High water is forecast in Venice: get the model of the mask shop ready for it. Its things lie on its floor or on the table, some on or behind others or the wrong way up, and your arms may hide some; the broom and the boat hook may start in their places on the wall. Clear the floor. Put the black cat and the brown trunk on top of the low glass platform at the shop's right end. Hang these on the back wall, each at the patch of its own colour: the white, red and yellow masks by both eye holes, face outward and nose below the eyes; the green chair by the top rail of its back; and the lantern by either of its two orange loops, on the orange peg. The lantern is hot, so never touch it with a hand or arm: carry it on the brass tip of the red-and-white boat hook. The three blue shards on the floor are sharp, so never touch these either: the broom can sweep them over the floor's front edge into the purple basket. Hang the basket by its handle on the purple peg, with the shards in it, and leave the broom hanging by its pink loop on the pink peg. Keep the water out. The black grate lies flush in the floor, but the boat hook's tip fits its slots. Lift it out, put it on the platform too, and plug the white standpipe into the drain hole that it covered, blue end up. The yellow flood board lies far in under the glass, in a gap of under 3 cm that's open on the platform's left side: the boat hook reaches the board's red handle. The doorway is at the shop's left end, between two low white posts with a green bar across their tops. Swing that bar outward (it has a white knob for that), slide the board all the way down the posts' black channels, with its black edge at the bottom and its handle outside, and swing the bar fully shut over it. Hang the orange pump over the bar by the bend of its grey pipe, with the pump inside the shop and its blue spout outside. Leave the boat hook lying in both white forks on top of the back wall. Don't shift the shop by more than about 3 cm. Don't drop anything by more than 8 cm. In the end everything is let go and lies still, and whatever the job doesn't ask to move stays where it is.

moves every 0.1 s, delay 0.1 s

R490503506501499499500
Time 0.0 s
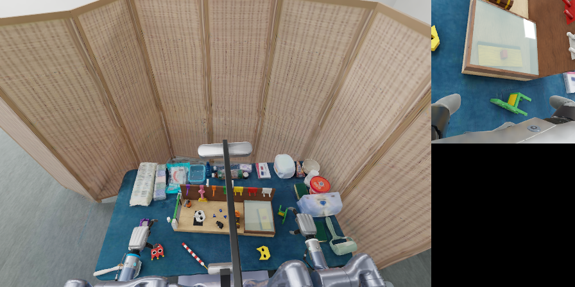C546 R595769364449575542506454588105e622699288 L420763350558572538489461591103e386691280

R481505512501497498500
R472504517502495499500
R470503519502495498500
R471503518502495498500
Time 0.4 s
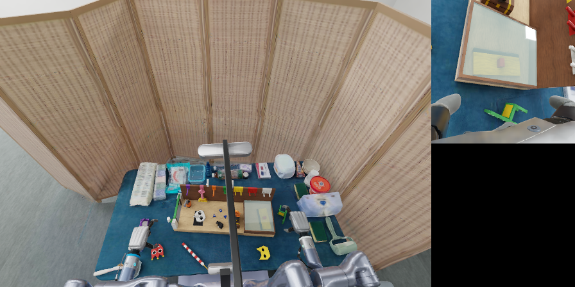C546 R587771369449576542500452588105e621703291 L420763350558572538489461591103e386691280

R471499517502494498500
R470497518502494497500
R468495519501493497500
R479497511500496499500
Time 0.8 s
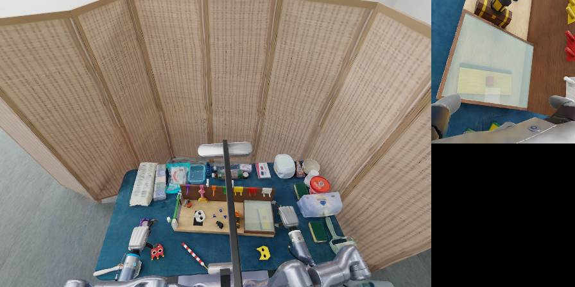C546 R575771376449577539490450586105e619706297 L420763350558572538489461591103e386691280

R480494510501496498500
R475491513501495496500
R467487517501493497500
R480493510500496498500
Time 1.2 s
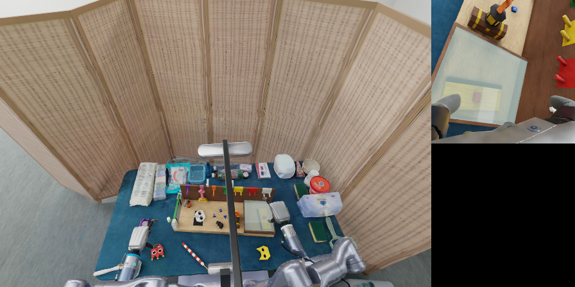C546 R565768381450579537482449584105e617705303 L420763350558572538489461591103e386691280

R481492509500496497491
R475489511499494496491
R468483514500493496500
R481490509500496497500
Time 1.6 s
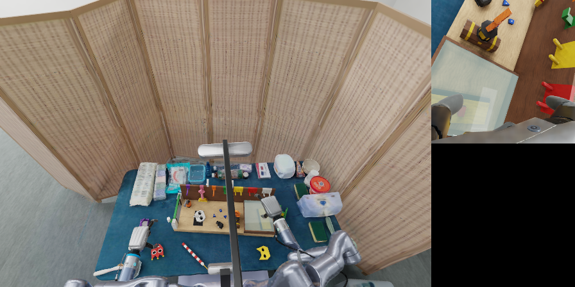C546 R555764385452581533473450582099e615703309 L420763350558572538489461591103e386691280

R480490507499496497491
R475489509498494495491
R466483510499492495500
R481490506500496497500
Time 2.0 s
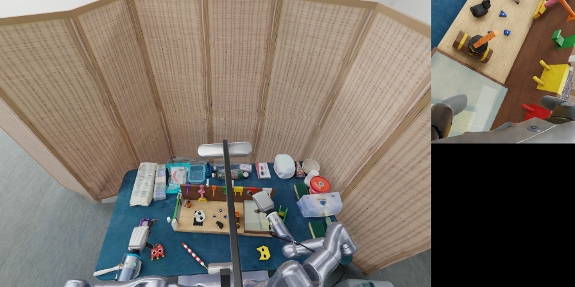C546 R545759388455585529464453581089e612698316 L420763350558572538489461591103e386691280

R478491504499496497489
R472492506498494493489
R463486506498492493500
R479492503498496496500
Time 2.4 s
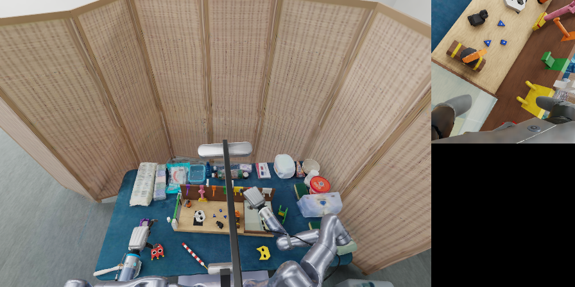C546 R535755390460588525454458578078e608693323 L420763350558572538489461591103e386691280

R477497500498496495489
R471501500497494491488
R462497498496492492500
R467506494496493491495
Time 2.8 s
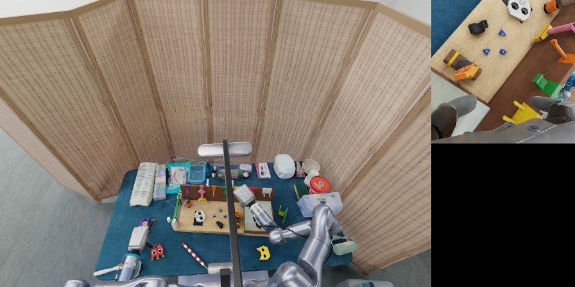C546 R524754390468593519444465575066e600688331 L420763350558572538489461591103e386691280

R469514491496493491494
R471517489495494491500
R476521489496495491500
R480526487497495492500
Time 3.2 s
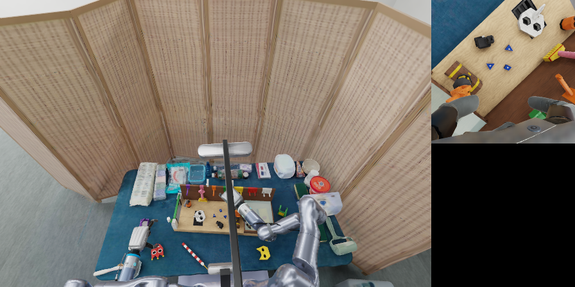C546 R512759386480597512433478571060e589686338 L420763350558572538489461591103e386691280

R482530486497495492500
R489518492498497495500
R492519491498497496500
R492527490498497494500
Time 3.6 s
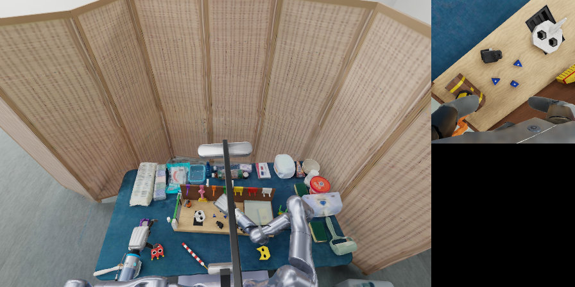C546 R506767381488599508427486567060e581689342 L420763350558572538489461591103e386691280

R490532485497496493500
R494519492498498496500
R496517494499498497500
R497518495499498496500
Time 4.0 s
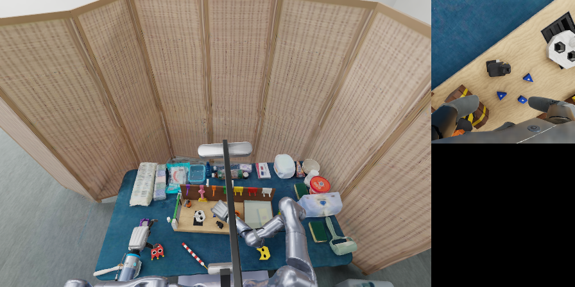C546 R503778377496600505424493564060e574694343 L420763350558572538489461591103e386691280

R496519492499497496500
R497515495499498497500
R498511496
R499509498
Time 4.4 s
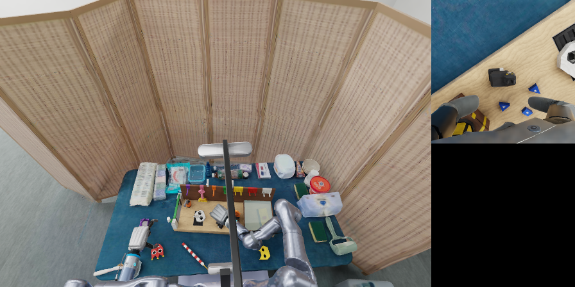C546 R502784375500600504422498562060e571698344 L420763350558572538489461591103e386691280

R499508498
R500508498
R500508499
R500508499
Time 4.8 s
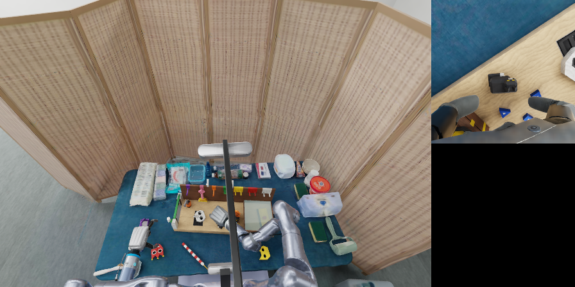C546 R502788374500600504422498562060e570701343 L420763350558572538489461591103e386691280

R500507499
R500505499
R501502500
hold
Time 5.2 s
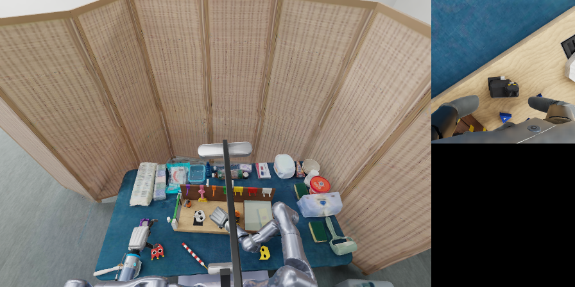C546 R502790374501600504422498562060e570703343 L420763350558572538489461591103e386691280

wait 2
R500507500500499500500
R500511501500498500500
R500513500500497499500
R500510500
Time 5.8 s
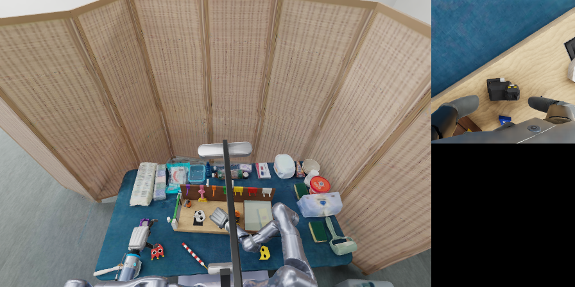C546 R502792374500600504420498561060e570704342 L420763350558572538489461591103e386691280

R500506499
R500506499
R499507500
R499508499
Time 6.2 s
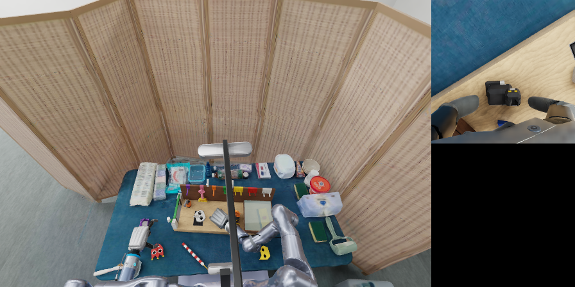C546 R502795374501600504420498560060e570706342 L420763350558572538489461591103e386691280

R500508500
R500505500
hold
hold
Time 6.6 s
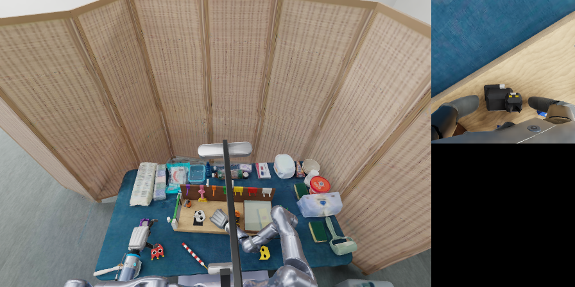C546 R502797374501600504420498560060e570708341 L420763350558572538489461591103e386691280

hold
hold
R500500499499499500460
R500500500499499500460
R500499501500500500473
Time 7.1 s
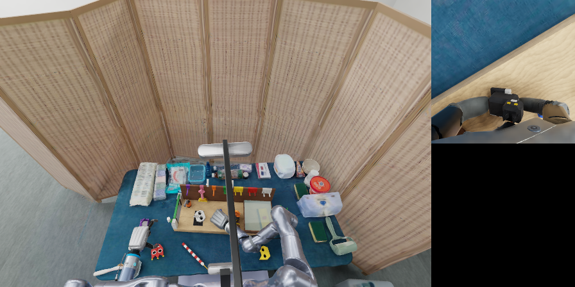C546 R502798374501600503419499559030e570708341 L420763350558572538489461591103e386691280

R500500500500500500476
R500500500500500500476
R500500500500500500476
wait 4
R500500500500500500531
R500500500500500500531
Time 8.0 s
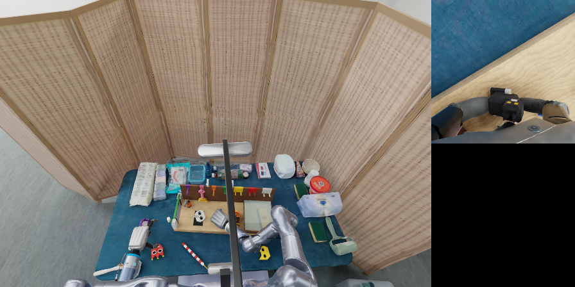C546 R502798374501600503420499559030e570708341 L420763350558572538489461591103e386691280

R500500500500500500520
R500500500500500500506
hold
hold
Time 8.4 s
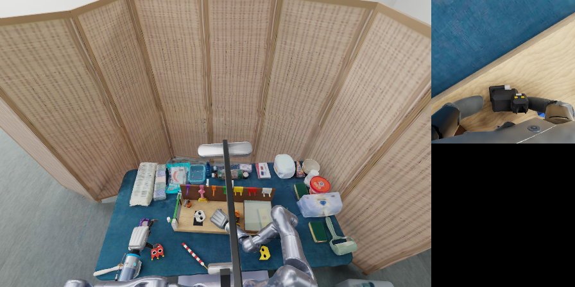C546 R502798374501600503420499559048e570707342 L420763350558572538489461591103e386691280

hold
R500492499
R499484499
R499481501
R500482501
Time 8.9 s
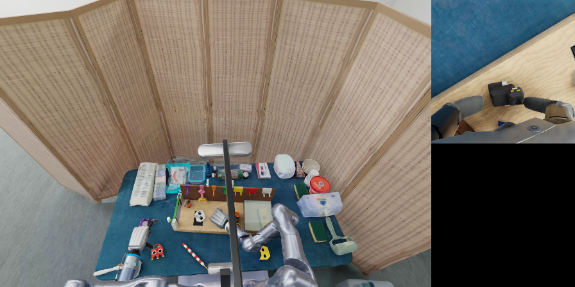C546 R501795374501600503419499559048e570705342 L420763350558572538489461591103e386691280

R500489500
R500496500
hold
hold
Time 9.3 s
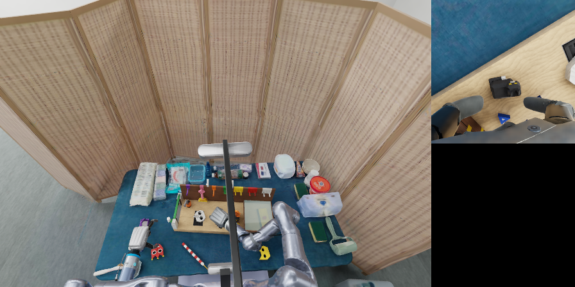C546 R501790374501600503419499559048e571702343 L420763350558572538489461591103e386691280

hold
R499499489500498500500
R497498478500496501500
R505497470500495501500
R514496469501494501500
R515497474501495501500
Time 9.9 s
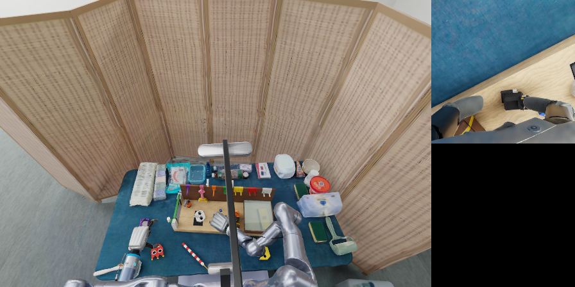C546 R503789365499600504416497554048e574702342 L420763350558572538489461591103e386691280

R522497481500496501500
R529496485500497501500
R534496486500497500500
R534496489
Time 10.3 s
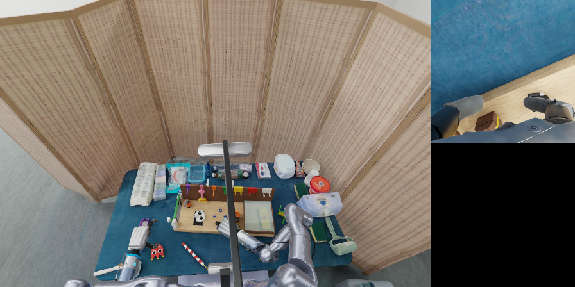C546 R513787357497600504413496549049e584701339 L420763350558572538489461591103e386691280

R536496494500501499500
R534497496
R520498496
R516498502500503499500
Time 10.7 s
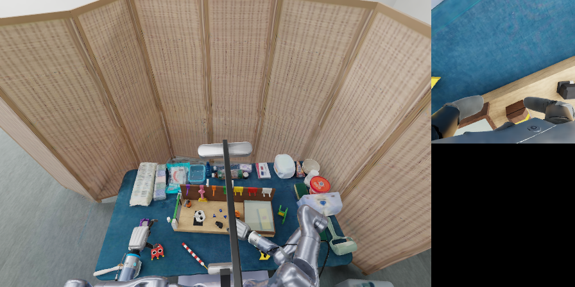C546 R526785355498600504413496550049e594696335 L420763350558572538489461591103e386691280

R515496505499504500500
R516496507499505499500
R514498505500504499500
R509499503
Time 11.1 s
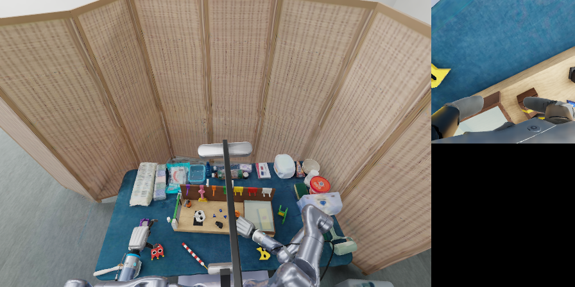C546 R531784357499600504416497554049e596693334 L420763350558572538489461591103e386691280

R503498505500502500500
R500498506500502499500
R497498507500502499500
R497498507499502500500
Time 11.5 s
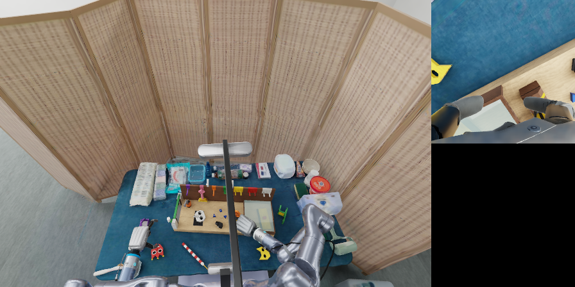C546 R533783360500600504418498557049e596692334 L420763350558572538489461591103e386691280

R497498507499502500500
R498499506
R499499503
R500500501
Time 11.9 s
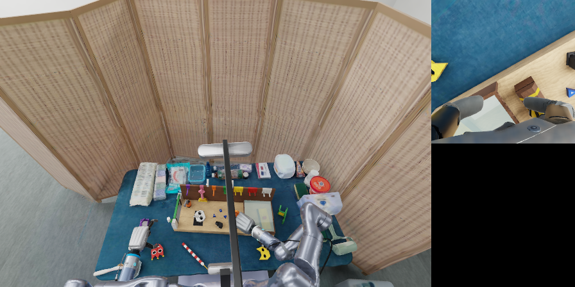C546 R532783362501600503419499559049e595691335 L420763350558572538489461591103e386691280

hold
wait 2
R495502491502500503500
R491504482504499506500
R481507479505497509500
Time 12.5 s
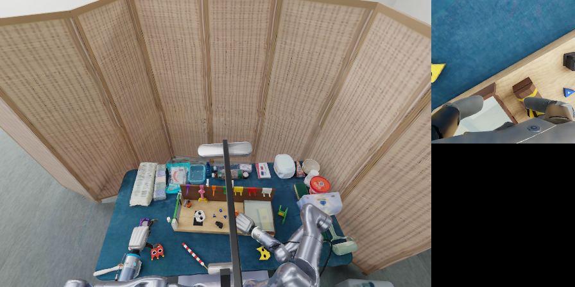C546 R531783360498600506419495558049e595694334 L420763350558572538489461591103e386691280

R474507484507496510500
R469505498505497506500
R469504511502498502500
R470501517
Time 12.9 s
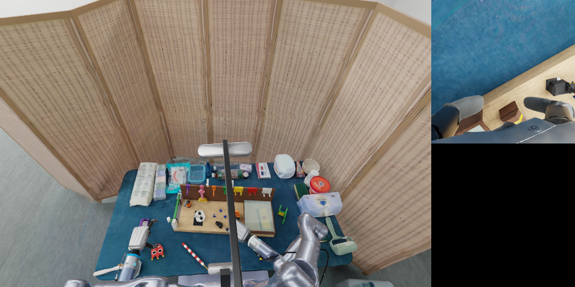C546 R520786356487599512418483554049e594707332 L420763350558572538489461591103e386691280

R473502519499498498500
R475501522497498496500
R477500523498499496500
R488500513
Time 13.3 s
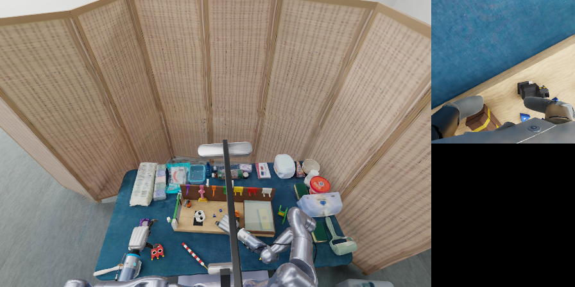C546 R509786364490599510416487553049e585705337 L420763350558572538489461591103e386691280

R491502510498500498500
R490504511497500496500
R488501513498500497500
R491501511499500497500
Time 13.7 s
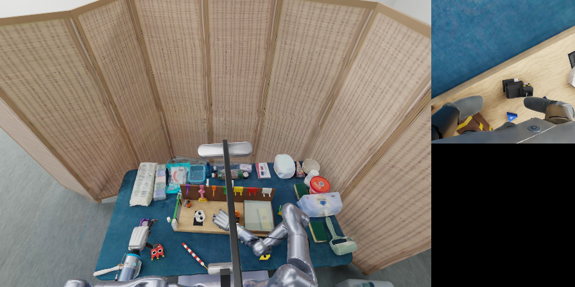C546 R504787369495600507415492553049e579702341 L420763350558572538489461591103e386691280

R494501508
R495503505499499498500
R496505504
R497505504498500498500
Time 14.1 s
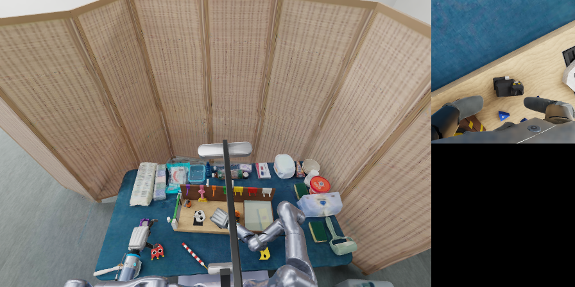C546 R502788372498600506415495552049e575700342 L420763350558572538489461591103e386691280

R497505504
R496505504499500498500
R498504502
R498502500
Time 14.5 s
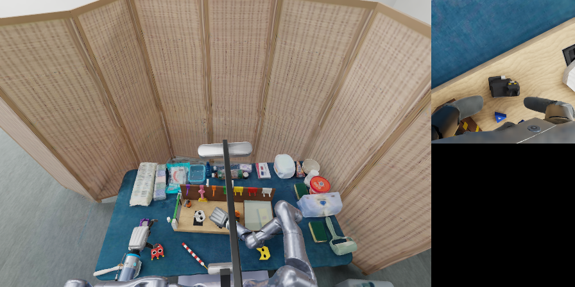C546 R501790374500600504415498553049e572700343 L420763350558572538489461591103e386691280

hold
hold
hold
R500506500500498500500
R500510501500496500500
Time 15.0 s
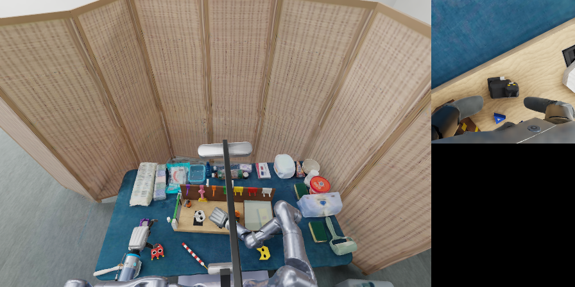C546 R500790374500600504415498552049e572700343 L420763350558572538489461591103e386691280

R502512500499497499500
R501510500499498499500
R500506499
R501506499
